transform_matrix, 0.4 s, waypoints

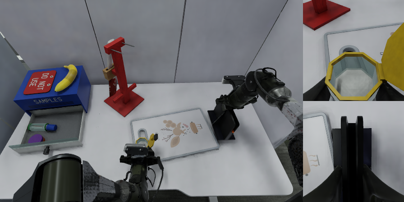R 404 -314 141, 27 3 -96, 5 -100 -2, 20. L 270 39 53, 87 -3 -48, -3 -100 0, 51. Camera -11 -10 699, 63 2 -78, 1 -100 -2
right matrix: 0.963 0.054 0.265 0.404 0.047 -0.998 0.033 -0.314 0.266 -0.019 -0.964 0.141; gripper: 0.020
left matrix: 0.484 -0.032 0.875 0.270 -0.015 -0.999 -0.028 0.039 0.875 0.000 -0.484 0.053; gripper: 0.051

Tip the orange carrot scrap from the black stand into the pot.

right matrix: 0.960 -0.016 0.278 0.399 -0.015 -1.000 -0.004 -0.287 0.278 0.000 -0.960 0.153; gripper: 0.000
left matrix: 0.463 -0.144 0.874 0.261 -0.067 -0.990 -0.127 -0.015 0.884 0.000 -0.468 0.058; gripper: 0.011
